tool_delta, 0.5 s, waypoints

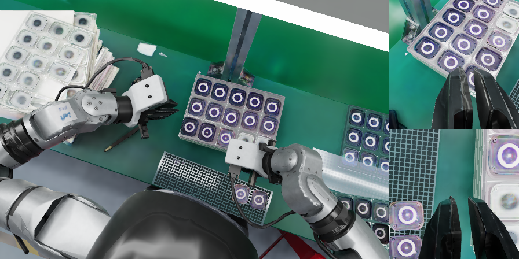R 105 656 71, -41 91 11, 25 0 97, 11. L -43 575 173, 77 61 21, 28 -2 -96, 8. Camera 720, 0 98 22, 100 0 0

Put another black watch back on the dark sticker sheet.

R529558494499501503499 L440404331552499462499
